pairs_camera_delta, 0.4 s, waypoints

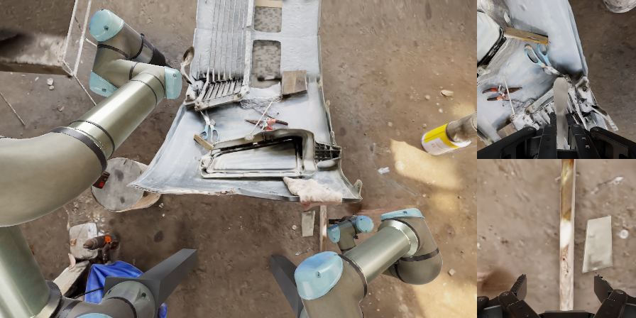R 576 363 1461, 0 21 98, -100 -6 1, 87. L -218 -285 903, 35 12 93, -84 -41 36, 14. Camera 1715, 0 -21 -98

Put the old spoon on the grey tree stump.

R: position x=+0 y=+0 z=+0 grip=+1 | L: position x=-116 y=+32 z=+119 rotation rx=+0.9 ry=-4.6 rz=-0.5 grip=-14
